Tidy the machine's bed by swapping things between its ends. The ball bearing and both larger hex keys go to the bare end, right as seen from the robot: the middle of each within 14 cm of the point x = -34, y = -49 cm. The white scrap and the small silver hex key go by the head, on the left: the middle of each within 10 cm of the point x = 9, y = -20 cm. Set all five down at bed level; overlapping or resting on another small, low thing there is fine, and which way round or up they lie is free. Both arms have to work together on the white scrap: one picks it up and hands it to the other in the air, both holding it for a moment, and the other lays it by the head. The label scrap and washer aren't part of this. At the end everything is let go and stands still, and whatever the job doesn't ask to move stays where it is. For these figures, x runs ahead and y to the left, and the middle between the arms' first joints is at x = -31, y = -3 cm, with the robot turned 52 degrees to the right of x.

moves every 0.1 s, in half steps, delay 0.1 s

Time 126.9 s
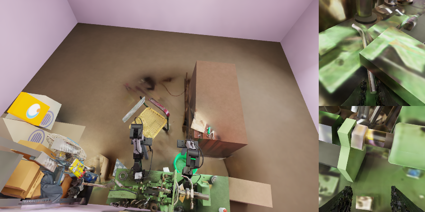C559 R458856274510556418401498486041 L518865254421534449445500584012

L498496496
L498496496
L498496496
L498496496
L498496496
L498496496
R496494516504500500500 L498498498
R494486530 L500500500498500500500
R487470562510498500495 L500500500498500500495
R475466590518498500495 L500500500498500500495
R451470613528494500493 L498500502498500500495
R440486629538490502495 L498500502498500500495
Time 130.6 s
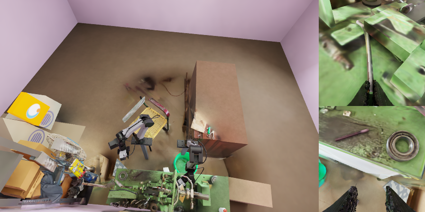C559 R428833319519577439404500471031 L530865264426538444438495578006

L502500498
hold
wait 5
L502500496500498500514
L502500496500500500514
L502500496500500500509
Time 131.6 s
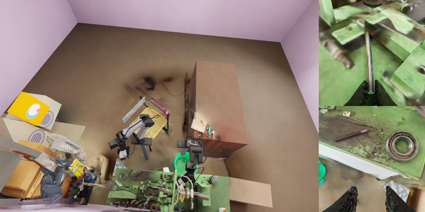C559 R428833319519577439404500471031 L530865264427538444437495578014

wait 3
L498498496
L496496496498500500500
L488496488496504500500
L478496480494506500500
L470496472492508500500
L462496468492510502500
L460498477492512502500
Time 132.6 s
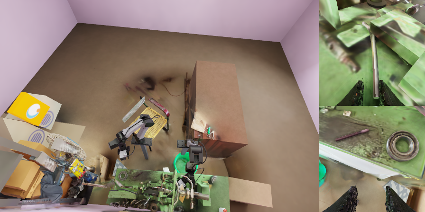C559 R428833319519577439404500471031 L530865261428538442436496577018

L458502487494514502500
L462502498496514504500
L466504504498514504500
L468504508498514504495
L468504508498514504495
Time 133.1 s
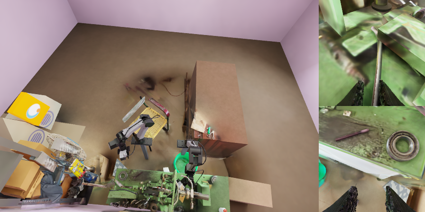C559 R428833319519577439404500471031 L529865258428538441436498577017

L466504510498514504492
L466504512498514504493
L466504514500516506494
L464504516500516506495
L464504516500516506495
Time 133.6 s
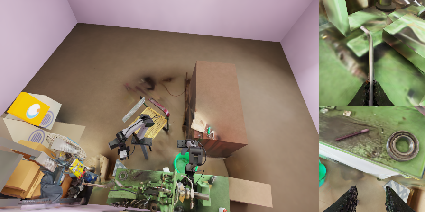C559 R428833319519577439404500471031 L530865257430538439434499576006

L464504516500518506495
L464504516500518506505
L462504516500518506500
L468502522502516506500
L474502526502514506500
L486500538504512506500
L501500550506508506500
L513492560506504506500
L523486566506502506500
L525476560502500506500
L523470554500500506500
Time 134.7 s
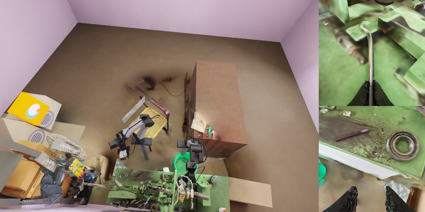C559 R428833319519577439404500471031 L534866264432540438432497573006

L515464542496502506500
L506456530490504506500
L494456514486508506500
L486456504484510506500
L482456496482512506500
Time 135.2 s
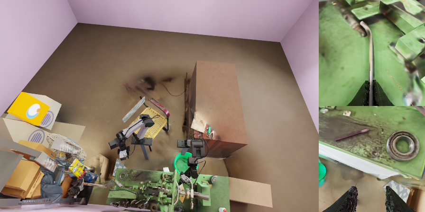C559 R428833319519577439404500471031 L540866272437544437427492568006

L482456496482512506500
L482456496482512506500
L482456496482512506500
L482456496482512506500
L482458494482512506500
L484462492482510506500
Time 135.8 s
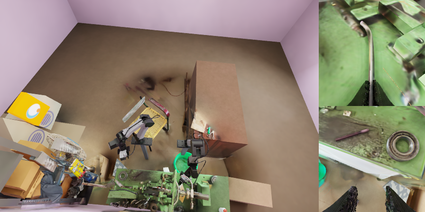C559 R428833319519577439404500471031 L540865272436544437427492568006

L486470494484508506500
L490476492486506504500
L494482492490504502500
L496490494494502500500
L498496496
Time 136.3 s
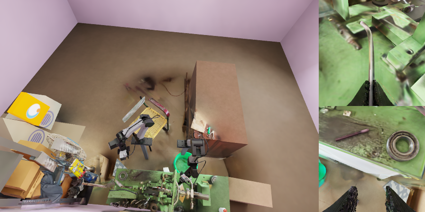C559 R428833319519577439404500471031 L538861272432539437430494572006

L500496496
L502498496
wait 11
L510504516
L520504534502498498500
L535508570504498496500
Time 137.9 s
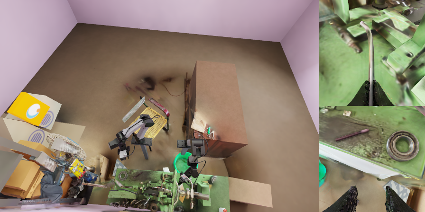C559 R428833319519577439404500471031 L539860271432537436430496572006

L547516603506498496500
L548516619508502496500
L542514623510508498500
L532500618508516500500
L524498618510522502500
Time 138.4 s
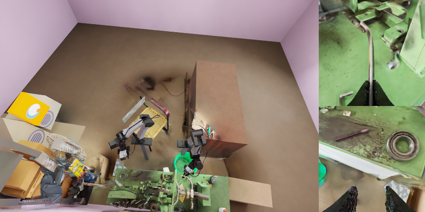C559 R428833319519577439404500471031 L551857286439538431425502567006

L514500624514528506500
L506504632520530510500
L478492632522540510500
L454476635520548510500
L389478607520556506500
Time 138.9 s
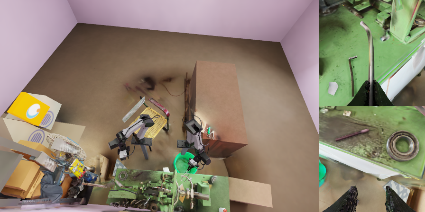C559 R428833319519577439404500471031 L561854300438544436432509572006

L337482578524560502500
L309492548524554500500
L326520522536532500500
L296520531538528524505
L269510545534536538500
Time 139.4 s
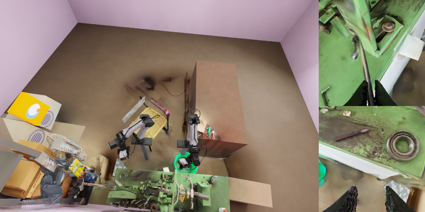C559 R428833319519577439404500471031 L541851299441560447448522583011

L245490559527540550505
L251480559521534552505
L312470482506492536505
L325458432492472532500
L500500500500500500505
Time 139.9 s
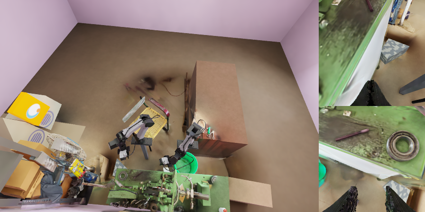C559 R428833319519577439404500471031 L497855309422556473468500595001

L500500500500500500505
L522512512504502496500
L482522516506506496500
L492526512506504494500
L496518504
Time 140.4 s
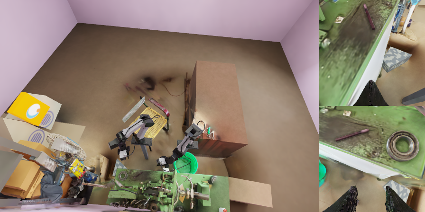C559 R428833319519577439404500471031 L494853308421553471466501594000

L496516504
L496516504
L496514502
L498510500
L498504500
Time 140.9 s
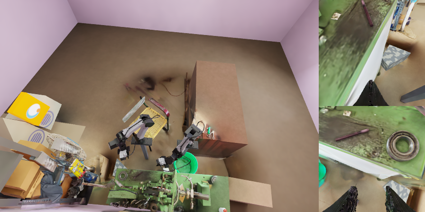C559 R428833319519577439404500471031 L493854308421555472467500594000

hold
hold
hold
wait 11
L516488508502498496514
L530478516504494492506
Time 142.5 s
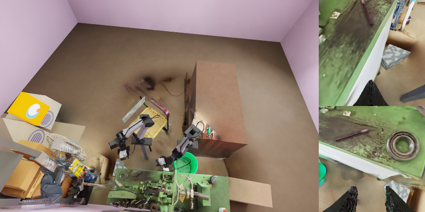C559 R428833319519577439404500471031 L493855308422555472467500594002

L570452533510488478505
L603434549516480468500
R520502502498502500500 L641440550525472456509
R540502501496502498500 L667464546535464446506
R584506503492502498500 L691500538545458437509
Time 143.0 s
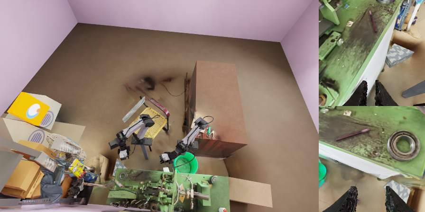C559 R430833319519577439404501471031 L504836312427559465459504591012

R616506501488504496500 L704518535551454435507
R634508500484508494500 L706518533551452443509
R630506498484516492500 L698508533547454451506
R618508492486524490500 L688502530542454461506
R606510483486536488500 L676498524540454469500
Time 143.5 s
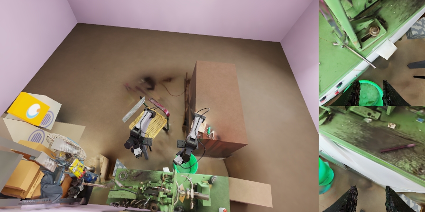C559 R460836323527571435409497458031 L540829308462582458428502569026

R590508471484550488500 L648502520536460480500
R581500453476564488500 L622504516532466486500
R581492439466572486495 L582508521526480492500
R587490429462572482495 L552508523520488494500
R601486431458564475500 L524504528514498498500
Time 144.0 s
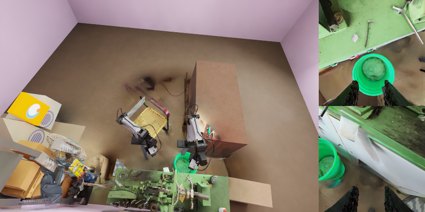C559 R488847328525575439411493455028 L567826304484591462410502543028

R619480436456552469500 L510506528512502500500
R639474444458542463500 L504508528512502500500
R657466448457534459500 L500508528512502500500
R653464454461528458500 L500506526510502502500
R642474462466524464500 L500506526510502502500
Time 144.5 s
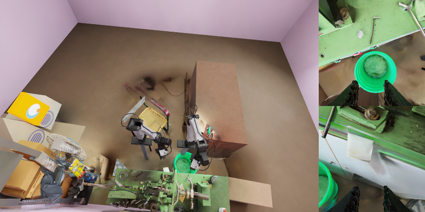C559 R509855322511567427404487474027 L569826305486592463409503542028

R606474469472520470495 L500506522508502502500
R576474475474518476495 L496504516506502502500
R544470477478514482500 L496502510
R526472482482512486500 L496500504
R518472484484510490500
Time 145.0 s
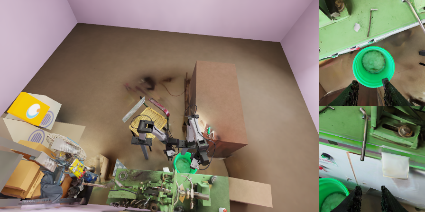C559 R524856320512560421402495481022 L569827308485593467410501543028

R516474486484508490500
R516474486484508492500
R514476486486506492500
R514480488488506494500
R508484492490504496500
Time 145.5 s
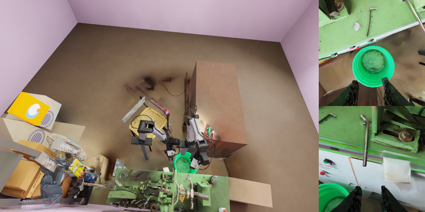C559 R526854319512557419401497483022 L569827308485593467410501543028

R504492496494502498500
R500496498
hold
hold
hold
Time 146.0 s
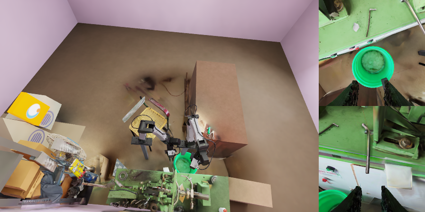C559 R527852318512554416401498485022 L569827308485593467410501543028

R498502500
R498504500
R498502500
hold
R498504500
R498504500
R502512486498498500500
R506524470496496498500
R509540452492492496500
R511552436490490496500
R519542444492488492500
R529524458494486490500
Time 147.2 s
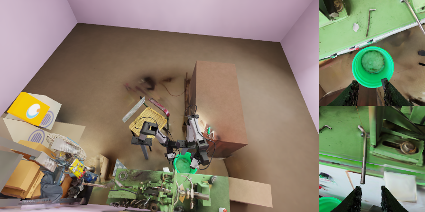C559 R526859310512550414401498485022 L569827308485593467410501543028

R530504478496486488500
R524500490498488492500
R512504498500490496500
R504510500502492500500
R500514502504494502500
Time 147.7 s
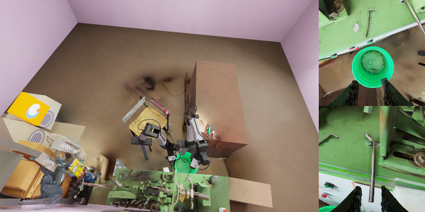C559 R530859306518545413402503481022 L569827308485593467410501543028

R500516502504494502500
R498514502504496502500
R498510500
R500502500
hold
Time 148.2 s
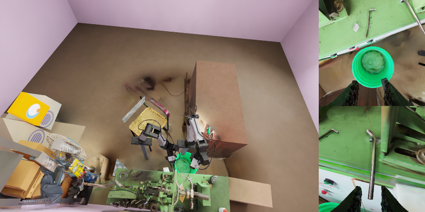C559 R530861306520547414402502479022 L569827308485593467410501543028

hold
hold
R502510490500504502500
R502520478502506504500
R504528470502508506500
R514522464500510502500
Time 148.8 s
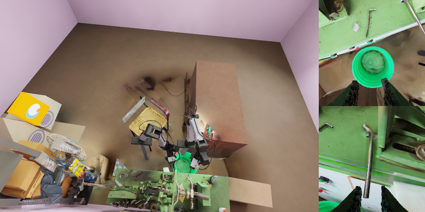C559 R528865305517549414402499480022 L569827308485593467410501543028

R520514468500508500500
R520510472500506500500
R516504478
R514502482
R512498488
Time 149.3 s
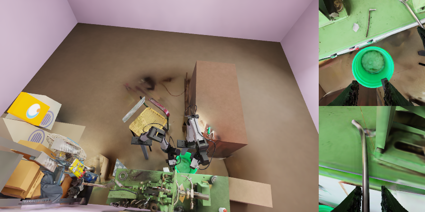C559 R529869300512550414401497485022 L569827308485593467410501543028

R514494490
R516490492
R516490492
R514490492
R514490492
R512492494
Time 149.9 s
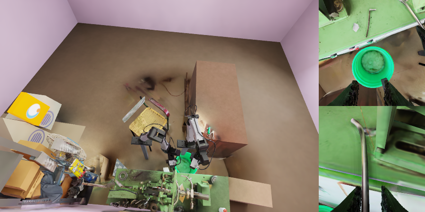C559 R530870300512550414401497485022 L569827308485593467410501543028

R506496496
hold
hold
hold
R500500500500502500495
R500500500500502500495
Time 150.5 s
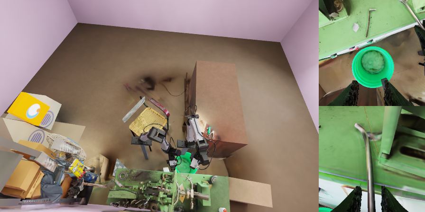C559 R531869299512550414401498485021 L569827308485593467410501543028

R500500500500502500492
R496500502500502500494
R496502502
R496502502
R496502502
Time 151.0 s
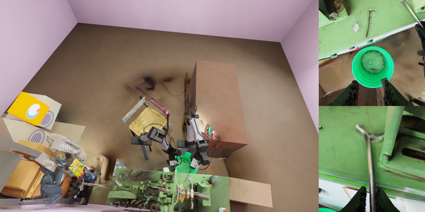C559 R531869299512550414401498485013 L569827308485593467410501543028

R496502502
R496502502500502502495
R496500502500502502495
R496500502
R496502502
R496500500
R496500500
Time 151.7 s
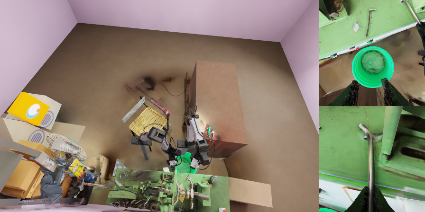C559 R531869299512550414401498485007 L569827308485593467410501543028

R496500500500500502495
R498500500500500502495
R498500500500500500495
R500500500500500500495
R500500500500498500495
R500500500500498500506
hold
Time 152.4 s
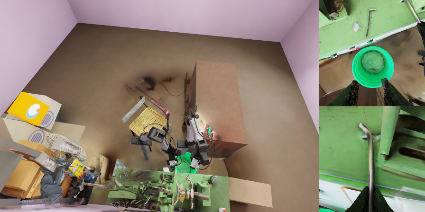C559 R531869299511550414401498486006 L569827308485593467410501543028

R500494504
R500488506498498498500
R498478514498496496500
R496466520498494494500
R494456532496490492500
R501446542496488488500
R502454530496492490500
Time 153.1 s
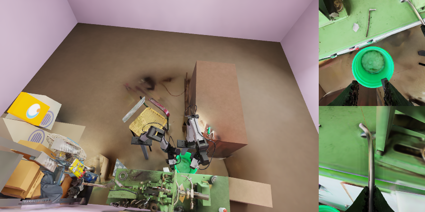C559 R529867302513550414401498484007 L569827308485593467410501543028

R506466516496494492500
R502480506498498494500
R500484504
R500484504
R500484504
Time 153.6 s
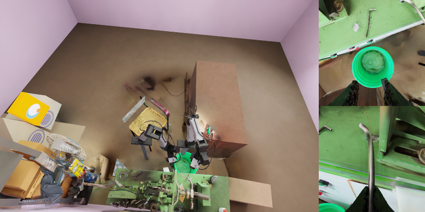C559 R530864304517549414402500481007 L569827308485593467410501543028

R502486504
R502490504
R502494504
R502498502
hold
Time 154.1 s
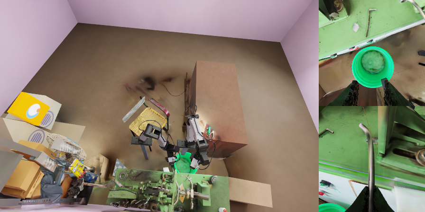C559 R529862305518548414402501481007 L569827308485593467410501543028

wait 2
R500492516500494500500
R498484532502488502500
R495472558506478506500
R493468574510472510500
R473470580514464514500
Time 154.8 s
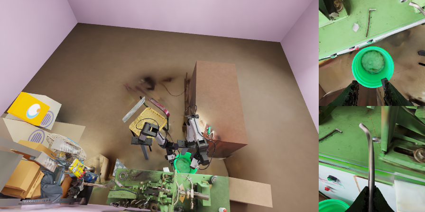C559 R529857310523547415403503475007 L569827308485593467410500543028

R453478579516460520500
R419492545516464522500
R400500513516466522500
R386510489514472522500
R384514478512474522500
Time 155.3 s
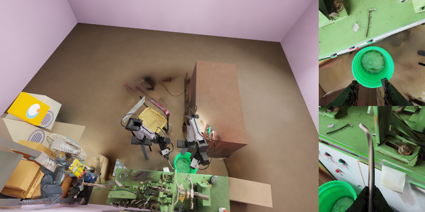C559 R515848319537552423409504459007 L569827308485593467410500543028

R396516479512476520500
R402518479512476518500
R408524477512482516500
R410526477510486512500
R418526477508488508500
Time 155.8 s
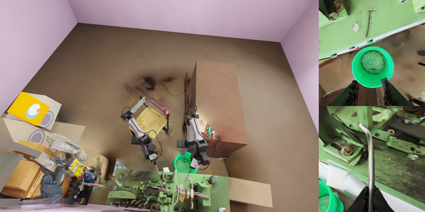C559 R488846308530554422407500464007 L569827308485593467410500543028

R424520475506490504500
R430512475502492500500
R434506477498494498500
R436504481494498496500
R436502483490500496500
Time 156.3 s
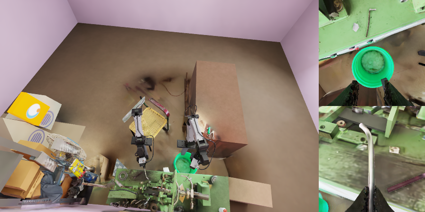C559 R464849303518558421403498477007 L569827308485593467410500543028

R436496483484502496500
R436490481480504496500
R444488481478506498500
R448488479476506500500
R452488477474508504500
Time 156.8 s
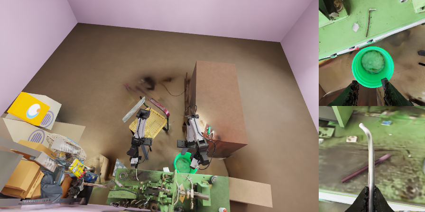C559 R447854303505558419400500494007 L569827308485593467410500543028

R452488475474510506500
R456488473472512508500
R452484471470516510500
R454478471470516510500
R452470469470518510500
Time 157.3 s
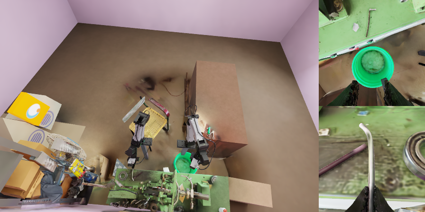C559 R439861303496556417400499504007 L569827308485593467410500543028

R462456468470514510500
R474456472474508508500
R482462480478504506500
R488474486484502504500
R490480490488502502500
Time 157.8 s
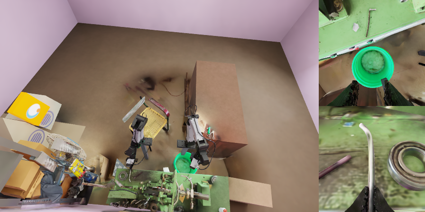C559 R435859300489549414401495510007 L569827308485593467410500543028

R492484492490502500500
R496488492490500500500
R498490494492500500500
R502494496
R504494498
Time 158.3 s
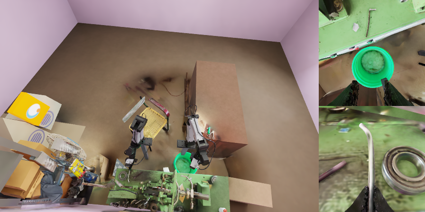C559 R433858299487546412401495513007 L569827308485593467410500543028

R504496498
R504498500
R504500500
R504500500
R504500500
R504500500
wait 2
